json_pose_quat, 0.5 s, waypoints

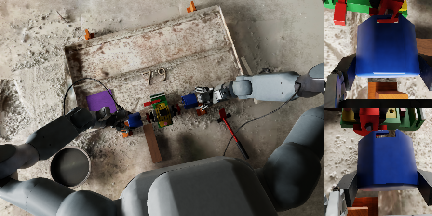R 340 -147 117, 9 66 -75, 98 7 18, 69. L 299 145 119, -8 -65 -75, -98 -8 18, 69. Camera 140 43 1331, 16 -3 -99, -21 -98 0
{"right": {"position": [0.340, -0.147, 0.117], "rotation": [0.194, -0.614, -0.706, -0.297], "gripper": 0.069}, "left": {"position": [0.299, 0.145, 0.119], "rotation": [0.293, 0.708, -0.612, 0.196], "gripper": 0.069}}

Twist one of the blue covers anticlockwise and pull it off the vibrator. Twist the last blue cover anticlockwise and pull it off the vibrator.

{"right": {"position": [0.424, -0.144, 0.111], "rotation": [0.241, -0.635, -0.692, -0.245], "gripper": 0.028}, "left": {"position": [0.374, 0.159, 0.116], "rotation": [0.251, 0.697, -0.629, 0.236], "gripper": 0.029}}
